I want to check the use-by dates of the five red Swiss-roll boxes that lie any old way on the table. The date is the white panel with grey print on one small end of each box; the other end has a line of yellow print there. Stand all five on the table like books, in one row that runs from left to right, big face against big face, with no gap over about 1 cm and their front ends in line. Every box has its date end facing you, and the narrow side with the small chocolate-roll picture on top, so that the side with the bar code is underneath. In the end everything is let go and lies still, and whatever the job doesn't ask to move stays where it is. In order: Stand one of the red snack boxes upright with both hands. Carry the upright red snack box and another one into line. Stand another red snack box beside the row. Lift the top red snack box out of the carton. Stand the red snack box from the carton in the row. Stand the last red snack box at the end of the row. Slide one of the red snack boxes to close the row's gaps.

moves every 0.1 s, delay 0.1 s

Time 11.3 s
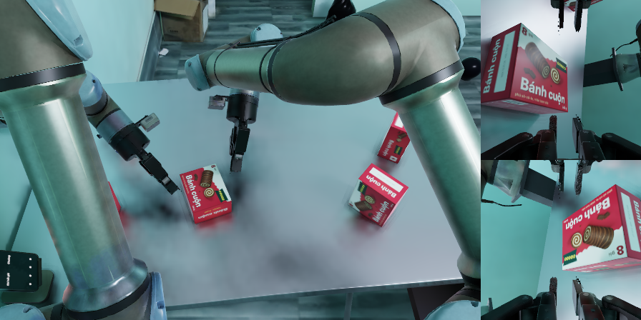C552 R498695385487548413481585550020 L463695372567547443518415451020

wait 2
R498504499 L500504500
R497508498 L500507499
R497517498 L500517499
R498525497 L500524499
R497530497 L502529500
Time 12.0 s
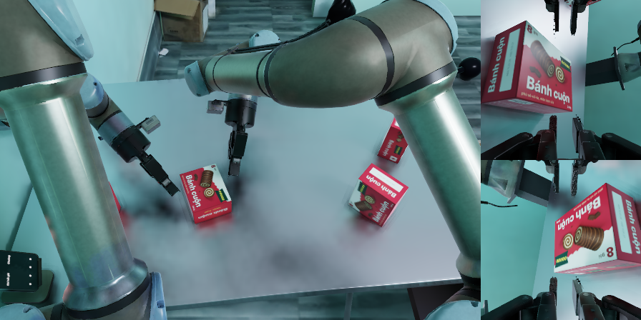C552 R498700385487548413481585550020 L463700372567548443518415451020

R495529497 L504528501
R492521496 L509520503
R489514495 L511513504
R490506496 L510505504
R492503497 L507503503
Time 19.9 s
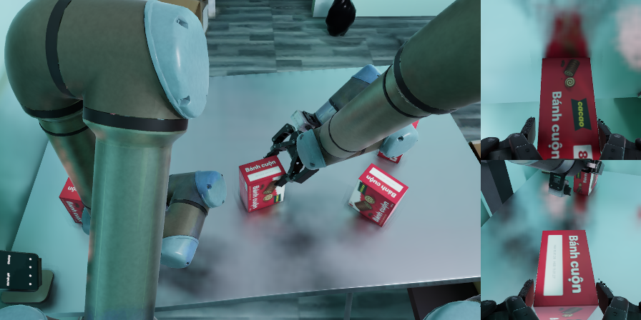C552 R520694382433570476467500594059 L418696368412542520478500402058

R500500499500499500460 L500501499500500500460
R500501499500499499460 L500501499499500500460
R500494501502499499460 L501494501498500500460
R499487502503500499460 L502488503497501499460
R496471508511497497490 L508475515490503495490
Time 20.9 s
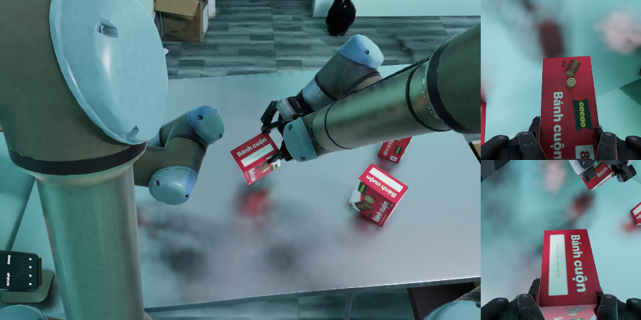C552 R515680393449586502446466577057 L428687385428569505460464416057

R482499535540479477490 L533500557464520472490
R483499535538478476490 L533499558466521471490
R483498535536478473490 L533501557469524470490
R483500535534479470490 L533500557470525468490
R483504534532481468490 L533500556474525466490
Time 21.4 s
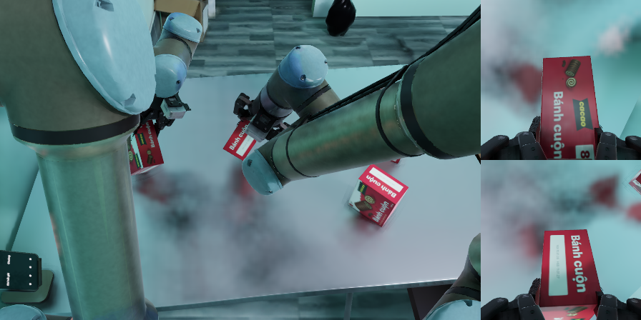C552 R507680409478587543411464528057 L443687411464591480417459461057

R483507534530482468490 L532500557476524465490
R486520527524485472490 L527505548482521469490
R488530522518489477490 L523508541485518473490
R493530512510494486490 L514513524492511483490
R496521507505497493490 L508515516495506490490
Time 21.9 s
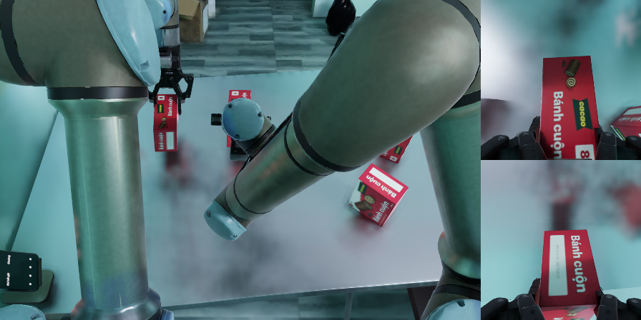C552 R501690421499572570400499500057 L455690432498591459400497498057

R499509502 L502511505499502497490
R499503501 L501504503
hold
hold
hold
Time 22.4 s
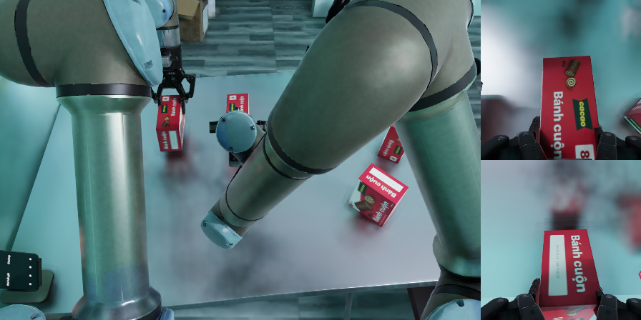C552 R501692421500571570400500499057 L456693433500591458400500500057

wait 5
R500503500 L500503501
R500506500 L499506501
R500513500 L499513501
R499518499 L499518500499500500490
R499516499 L500516500
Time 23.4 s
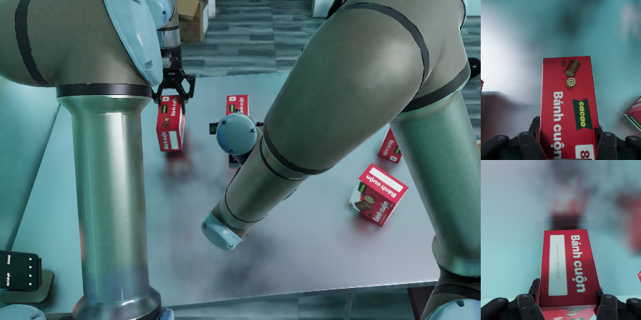C552 R501695421499571571400500499057 L456695434500591458400500500057

R500511499 L500511500
R501505500 L500506501
R500503500 L500504500
R500502500499500500519 L500502500499500500520
R500501500499500500519 L500501500499500500520
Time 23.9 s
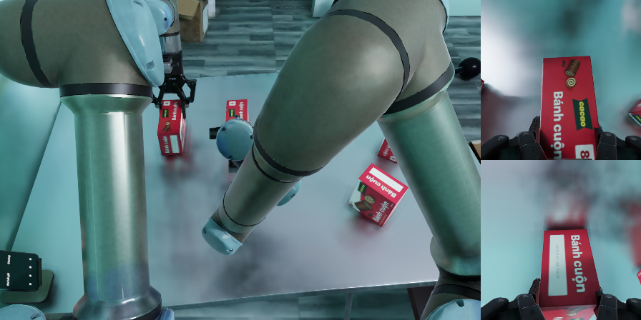C552 R501697421499571571400500499057 L456698434500591458400500500057

R501498496499500500519 L500497502499500500520
R501493493500500500515 L500493504500500500512
R502485483 L499481509
R503479477499500499500 L498473512501499501500
R515478473493498494500 L492472510506496505500
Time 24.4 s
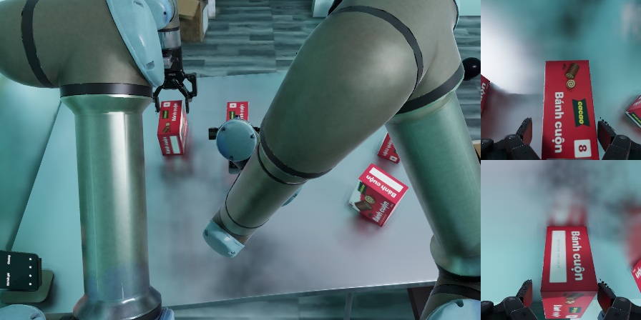C552 R501693416499571570400500499076 L455692436500590457400500500077

R526482473487495490500 L487478504510493508500
R545487472477491484500 L477487493518488513500
R558489472471489481500 L470492487523484515500
R569490470465486479505 L464495482529480517506
R570489469463484480505 L463494482531479516506
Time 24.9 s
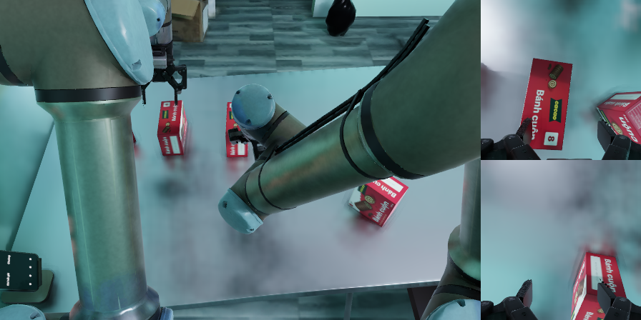C552 R522686404512590542404522481076 L445686434487598484404483477077

R572489468461482482507 L463494481533479514508
R572488469461482484500 L463494481534480512500
R573488468460483487500 L464495482534481510500
R572487468459483488500 L465495483533482508500
R565489471462485491500 L472496486527486505500
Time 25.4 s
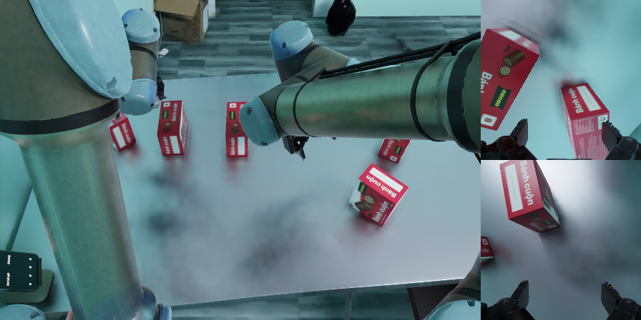C552 R555680389532594488421519441083 L428684425466590529420489440085

R557491475466487494500 L478496489521489503500
R539495482476492497505 L488498494511494501500
R526496488484495498505 L494501497505497500500
R511499494493498499505 L499502499
R505500497497500500500
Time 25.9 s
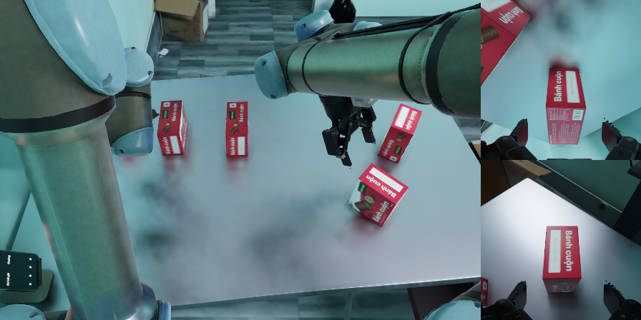C552 R572677382541582461431500428088 L423683422461582542427500432085

hold
hold
hold
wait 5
R503504498 L497504502
R505508496 L495508504
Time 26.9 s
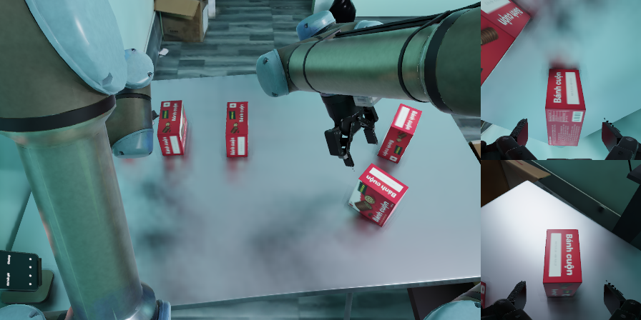C552 R572678381541582460430500428088 L422684422461582541427500432085

R511520491 L490519510
R515529487 L487528515
R518534484 L484534518
R517533484 L484533517
R513525488 L488524513
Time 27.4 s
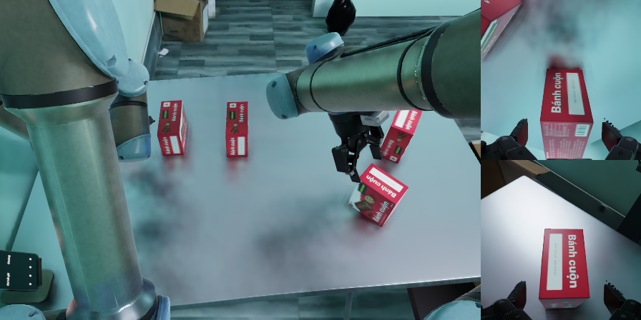C552 R579690376541582460430500428088 L417696428461582541427500432085

R509517492 L492516509
R504507497500500499460 L497506504500500500460
R502502498500500499460 L499502502500500500460
R500500500500500500460 L500499500500500501460
R499500501500499500460 L500499500501500501460
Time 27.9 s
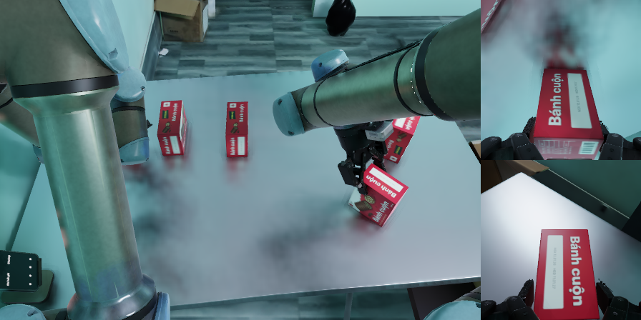C552 R581694373541582460430500428059 L414700430461582541427500432058

R499498500500499500460 L501498500501500500460
R499497500500500500460 L501497500500500500460
R494482505505501501460 L501482496495503502460
R488467511510503501460 L501466493491506505490
R473462524523506503490 L504457484480513510490
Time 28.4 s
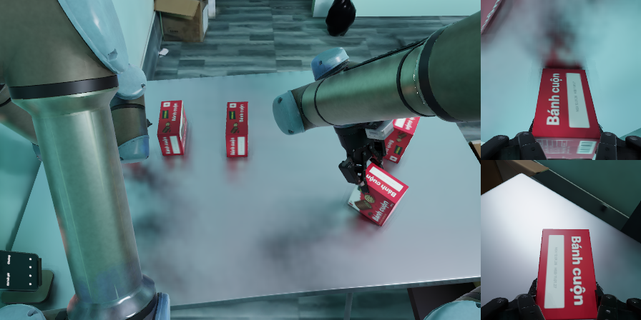C552 R579689375540584464429503429057 L415695429460583538425494434057

R463469533531509505490 L505461477472518513490
R451483542540512508490 L507476469463524515490
R448492544542514510490 L507488467459526514490
R445499546543515513490 L508497465455528511490
R446498546543515515490 L507496465455528508490
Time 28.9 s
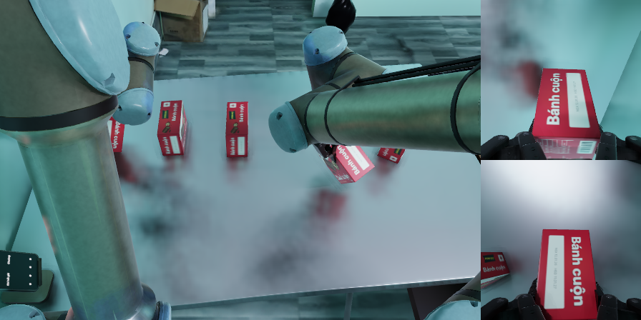C552 R558681393526596512415528455057 L418685415450587504414452481057

R446498546541515517490 L508497465454527504490
R446499545541514519490 L508498465453526502490
R446502545539513521490 L508498466452525499490
R447505543538511523490 L508499465452524496490
R456519536531509520490 L507503468456520494490
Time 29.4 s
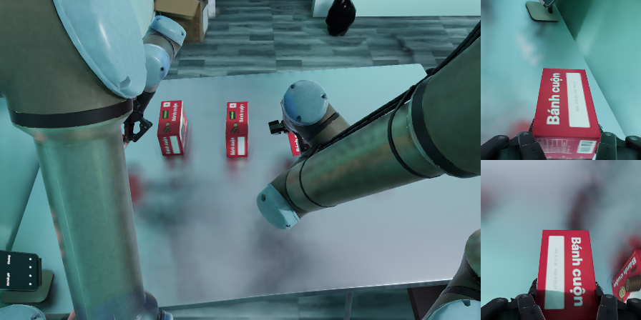C552 R533681414506575566402515492057 L421684398443573463422465552057

R464531529526506517490 L507506471459517493490
R479531517515503510490 L505517480470512494490
R488523509508501506490 L504526486479508495490
R497510502 L501526494492503498490
R498504502 L500518498497502499490
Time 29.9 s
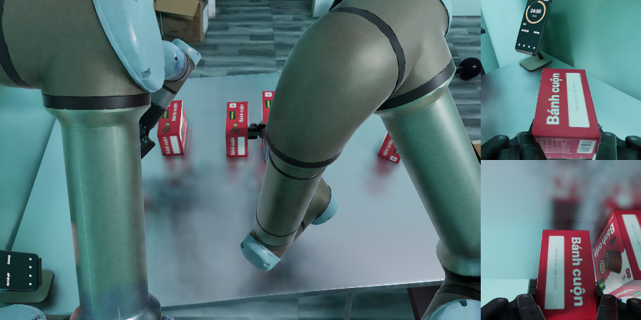C552 R524693422499558582400500499057 L424692389440557444432501573057

L500509501
L500505500
L500501500500500500531
L500501500500500500531
L499501500502500498531
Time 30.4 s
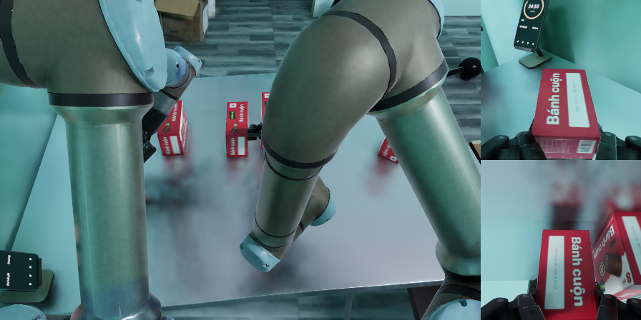C552 R524693422499558582400500499057 L424694389440558444432500573066

L499501499505500495522
L496501497515500484510
L495500496523500475500
L492500494534500464500
L492499493539500458500
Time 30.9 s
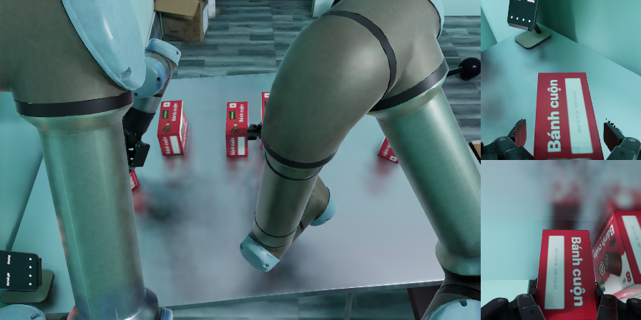C552 R524693422499557582400500499057 L422695387461584463432501573088

L490498492543500454500
L490497493543500454500
L491497493540500458500
L492496494537500462500
L494497496526500473500
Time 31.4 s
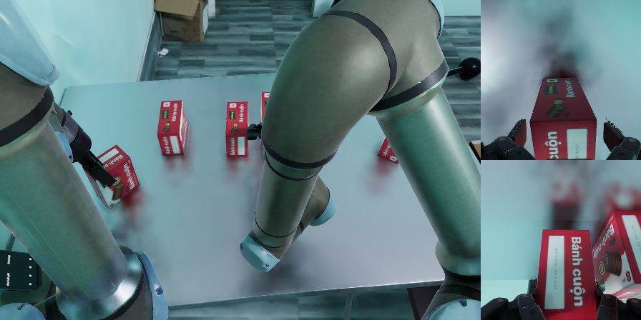C552 R524693422499557582400500499057 L418695384528592525432501574088

L495497497518499482500
L498499499507500493500
L499500499503500497500
hold
hold
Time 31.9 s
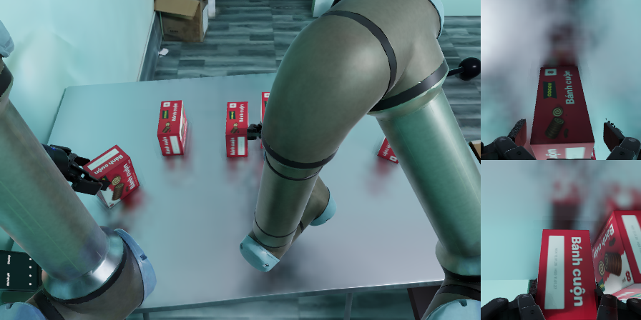C552 R524693422499557582400500499057 L417694383542582539432500573088

hold
hold
R500503499 L502500501500499500500
R500507499 L504500501500498500500
R500515498 L505500501500498500460
R500520498 L504500500500498500460
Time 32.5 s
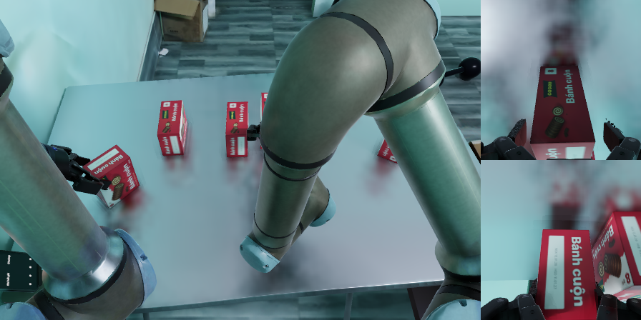C552 R523694422499557582400500499057 L418694383541582540431500572086

R500517498 L503500500500499500460
R501512499 L502500500500500500460
R501505499500501500519 L501500500500500500460
R501503499500501500519 L501500500500500500460
R500501499500500500519 L501497500500500500460
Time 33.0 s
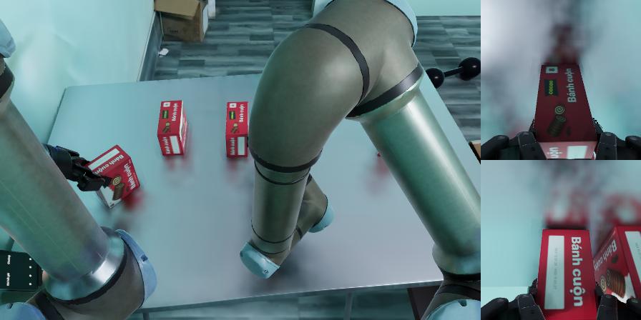C552 R523699422499557582400500500061 L418694383541582540430500571057

R501502499500500499515 L501493500
R500498493 L503475502502503502490
R501494487 L505460505505505504490
R504485478499500500500 L515439512511513511490
R507480473499501501500 L523428516516519516490
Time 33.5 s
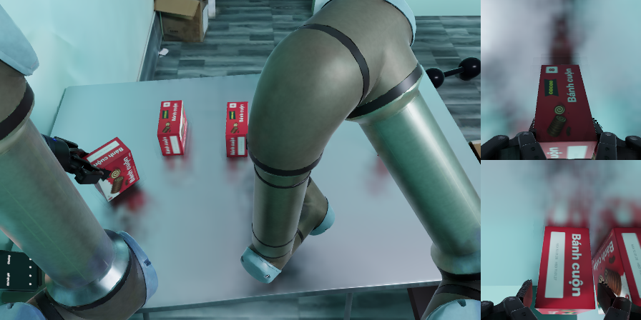C552 R524697418500557582400500500076 L421682385540582542435493576057

R523480476496503502500 L533421522522527524490
R536483484494506502500 L536424524524530527490
R558485492491510503500 L540440527525533531490
R570486494490512503500 L539452527524532532490
R579486495489514504506 L540475526522532533490
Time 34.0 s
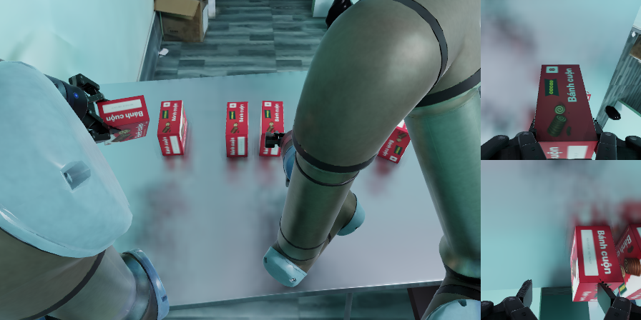C552 R543688410507565576401497511076 L438652395528579555489446583057

R580486495489514503506 L540485526521531534490
R580485495490515503508 L540499526519530536490
R580485496490515502500 L540502527519529537490
R579486495491516502500 L540516527517529538490
R579485496491516502500 L540527526516529538490
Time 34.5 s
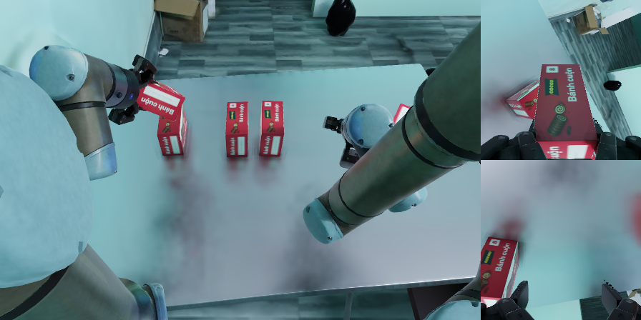C552 R579682408520577560406497534084 L456650407514571569559438552057

R567487496493514501500 L540546526515527539490
R557488498494511500500 L540556526514526540490
R534493498497507500500 L538566524512523539490
R521496499498504500500 L535566522511521537490
R506499499 L526561516508515527490
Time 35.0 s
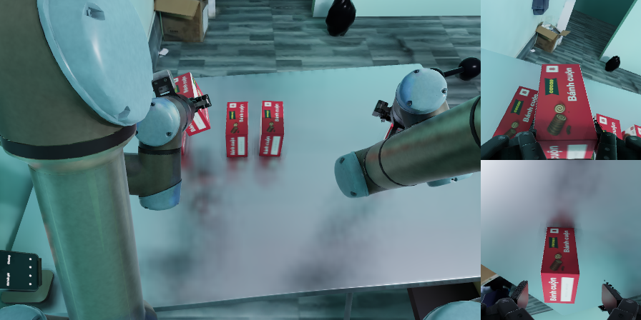C552 R602678407528582550413500549084 L474676418502561579598483510057

R503499500 L519555512505511520490
L508537506502505509490
L504526503501502504490
L500509501
L500504501
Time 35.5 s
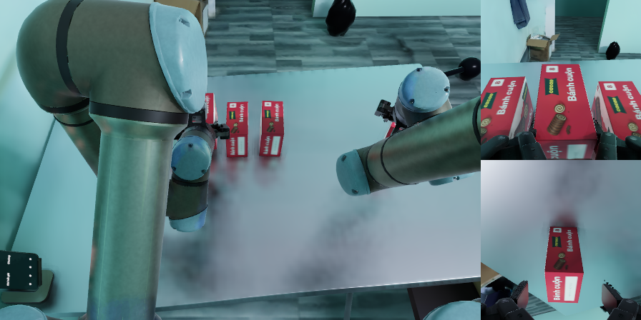C552 R603678407529582550413500550084 L478693421500558582600500500057

hold
L500498501
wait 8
R501504503 L500503500
R503508505 L500507500
R506519511 L500514499
R509526514 L499519498
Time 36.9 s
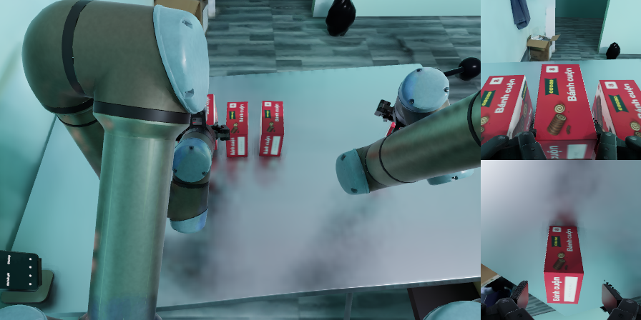C552 R604680409529582550413500550084 L478694422500557582600500501057

R511533519 L499517498
R512534519 L500512499
R509528516 L500505500499500500520
R507521511 L500503499499500500520
R503510506500500500460 L500502499499500500520
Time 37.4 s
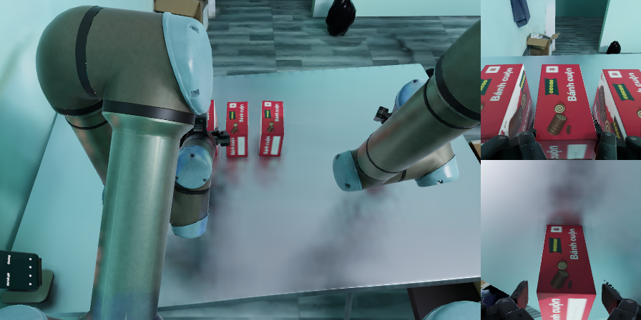C552 R608693416529582550413500550084 L478698422500558582600500501064

R502505502500500500460 L500502498500500500512
R500501500500500500460 L500497491
R500501500500500500460 L500492485
R500502499500500500460 L500480477
R500502499500500500460 L500472474
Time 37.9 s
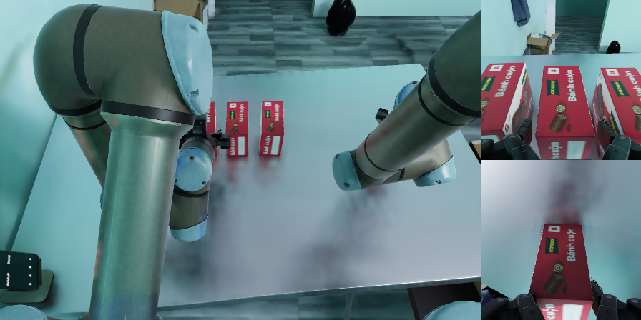C552 R608694417528582550413500549057 L478696417500557582600500501076

R498493499501502502460 L497459480497503503500
R496485499502504503460 L493451490494506505500
R486482501507512510490 L483439504488516511500
R478486502511518515490 L475436510484523514500
R468492503515528524490 L466446516480533518500
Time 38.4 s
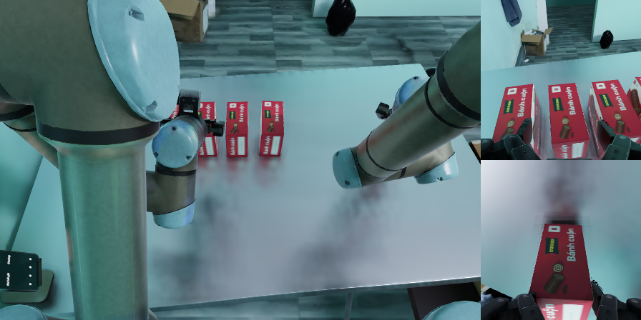C552 R604689417527581552421487560057 L473673414506568573598510483076

R463496503518532528490 L463461518479538518500
R460498504519535532490 L460494520480543515500
R460500503518534533490 L460516520481545512500
R460499503516534534490 L460546519484547507495
R459500503516534535490 L460558519485548504495
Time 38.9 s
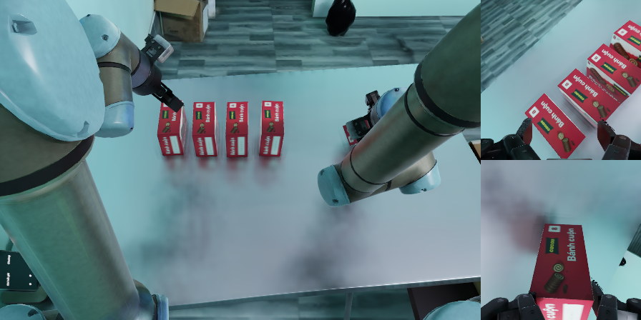C552 R587688419518576562479441578057 L455670422525589537561515422076

R460499503515533536490 L462569517488546499495
R461500503515532537490 L464569517489544497500
R461500502513531538490 L474568512493533496500
R460500503513531538490 L481564509495524496500
R460499503512530539490 L491550503498511497500
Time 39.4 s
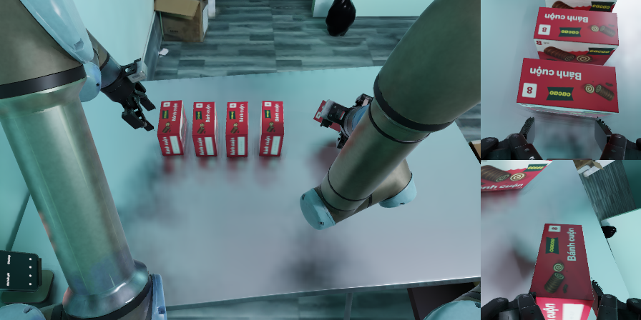C552 R569688420509569572554436555057 L441701429541591503505501400071

R460500503511529540490 L495537502499505498500
R460500502510528541490 L500519500
R460500503510528541490 L500510499
R465502503508523536490 L500503499
R471506503506519531490 L500502499
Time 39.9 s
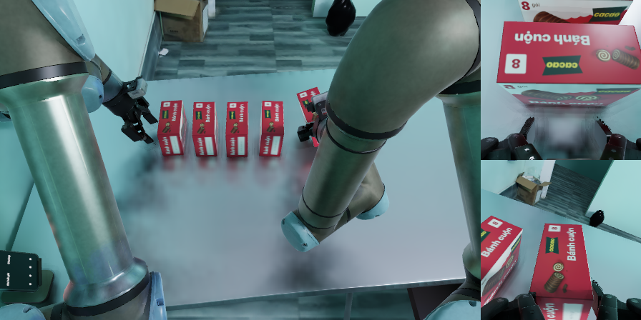C552 R551688422502560580598482512057 L440710430542591501501500400071

R482512501504511519490 L500502499
R489515501503507511490
R497510500501502503490
R498503501
hold
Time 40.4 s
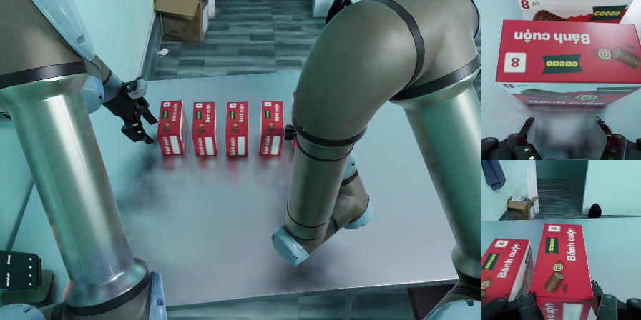C552 R546693422500558582600499500057 L440711430542591500501500400071

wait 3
R499502500
R499505499
R500512497
R500517496
R500516497
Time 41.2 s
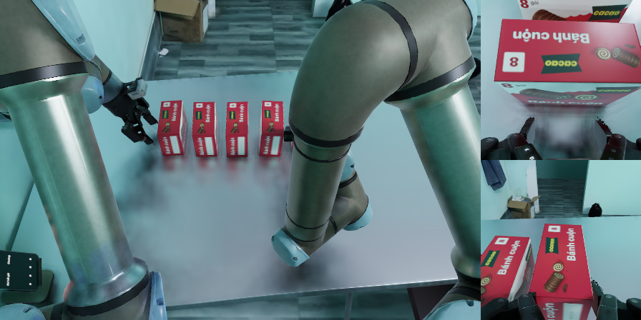C552 R546696421500558582600500501057 L440711429542591500501500400071

R499511498
R499504499
R500502499
R500501500499500500519 L501500500
R500500500499500500519 L502500500
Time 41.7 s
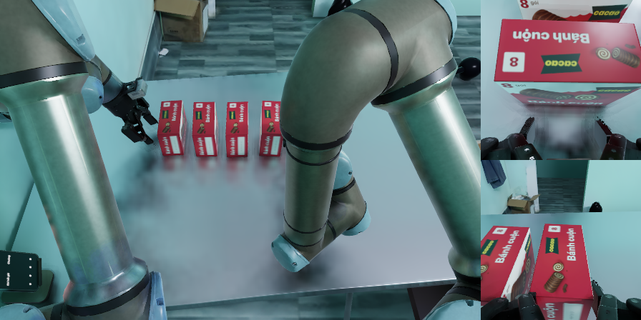C552 R546699421500558582600499501057 L440711429542591500501500400071

R500497495499500500519 L506500500
R500494491500500500515 L510500500
R500487480 L516500500
R500482474 L520499500
R500483476 L526499500
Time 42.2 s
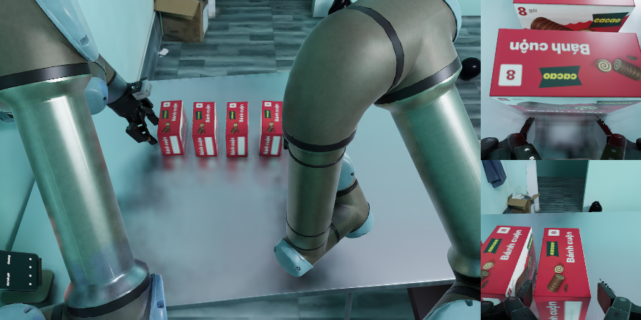C552 R546694415500558581600499501076 L445711429542591500501500400071

R500488483 L528499500
R500495491 L530499500
R500498495 L529499500
L530499499
L530500499
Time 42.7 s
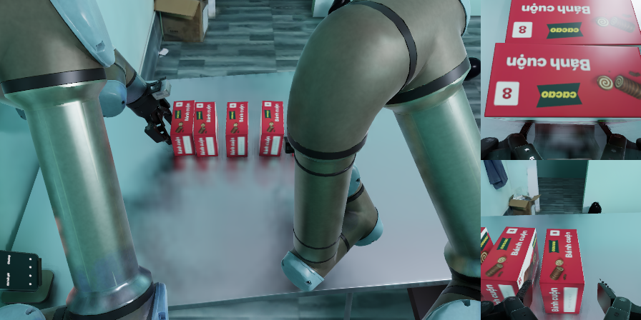C552 R546691411500558581600500501076 L458711429542591500501500400071

L530500499
L530500500
L530499500
L530499501
L528499501
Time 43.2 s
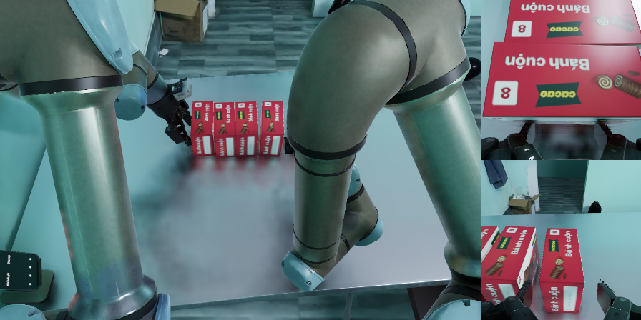C552 R546692410500558581600499501076 L471711428542591500501500400071

L528499501
L523499500
L520499501
L512499501
L509499501
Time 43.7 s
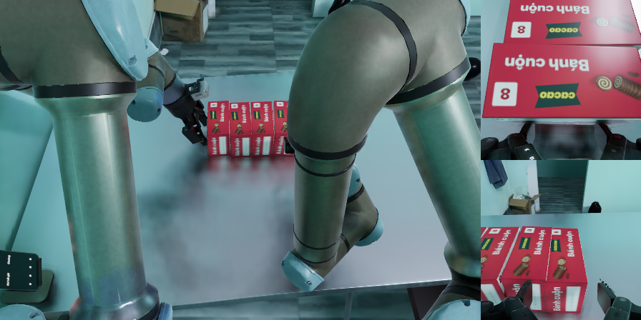C552 R546691410500558581600499501076 L480711428542591500501500400071

L503499501
L500499501
L492499501
L484499501
L477492501
